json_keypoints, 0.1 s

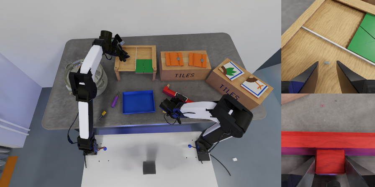R 256 -221 22, 63 -41 -66, -56 -83 -2, 40. L 544 102 158, 34 -62 -71, -87 -49 0, 26. Camera -117 22 862, 47 0 -88, -3 -100 -2
{"right": {"points": [180.6, -171.6, 101.7, 272.8, -195.9, 23.0, 239.1, -245.6, 21.8]}, "left": {"points": [502.5, 176.4, 243.1, 523.7, 91.0, 158.3, 564.0, 113.4, 158.3]}}

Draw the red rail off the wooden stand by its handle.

{"right": {"points": [179.1, -173.9, 98.3, 259.5, -216.1, 19.2, 248.2, -232.7, 19.1]}, "left": {"points": [503.0, 176.5, 243.4, 524.2, 91.0, 158.8, 564.4, 113.1, 159.0]}}
